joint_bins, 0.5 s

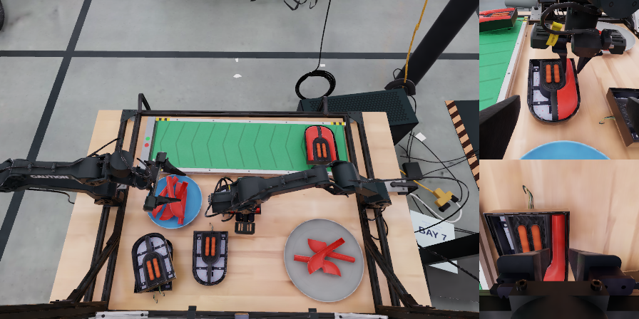R joints 8 134 113 -70 4 9, -48 -12 65, 9 3 -100, -100 3 -8, 26. L joints 4 32 21 -11 8 3, -11 191 188, -9 -92 -37, -100 10 1, 79. Camera -299 3 1034, 41 1 -91, 1 -100 0

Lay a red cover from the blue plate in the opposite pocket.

128 128 164 93 128 128 215 128 128 128 128 128 128 255
